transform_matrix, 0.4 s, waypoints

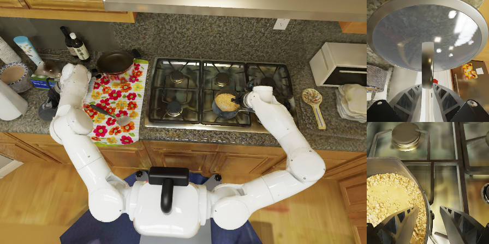R 566 -338 105, 51 5 -86, 3 -100 -4, 27. L 465 684 143, -12 75 -65, -99 -16 0, 12. Camera -86 -45 1087, 46 1 -89, 5 -100 1
right matrix: 0.857 0.029 0.514 0.566 0.004 -0.999 0.051 -0.338 0.515 -0.042 -0.856 0.105; gripper: 0.027
left matrix: 0.109 -0.986 -0.124 0.465 -0.641 -0.165 0.749 0.684 -0.759 -0.002 -0.651 0.143; gripper: 0.012

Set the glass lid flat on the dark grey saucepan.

right matrix: 0.866 0.038 0.499 0.561 0.017 -0.999 0.047 -0.337 0.500 -0.032 -0.865 0.096; gripper: 0.030
left matrix: 0.107 -0.987 -0.121 0.464 -0.639 -0.162 0.752 0.686 -0.762 -0.003 -0.647 0.148; gripper: 0.000
